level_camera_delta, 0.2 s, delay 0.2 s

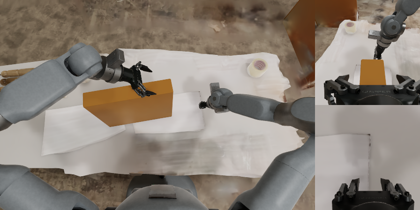R 260 1053 365, -2 98 22, 100 0 6, 46. L -25 693 345, 69 71 12, 18 0 -98, 102. Camera 1124, -2 94 34, 100 2 0

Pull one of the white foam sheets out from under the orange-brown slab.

R499531500500498500499 L521536503500501500500
